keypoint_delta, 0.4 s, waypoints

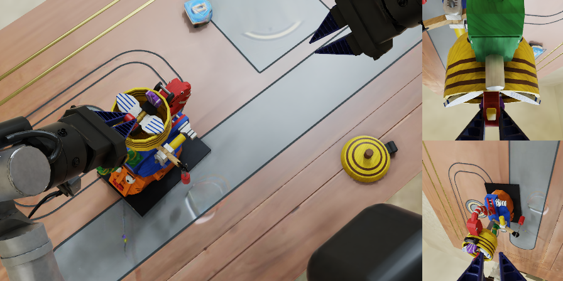R 173 837 468, -54 84 8, 52 40 -76, 17. L -142 939 377, 47 70 54, -75 0 66, 15. Camera 1201, 0 94 34, 100 0 0

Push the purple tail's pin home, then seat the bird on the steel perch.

R499500500504501497499497504 L501505501511500490489500509
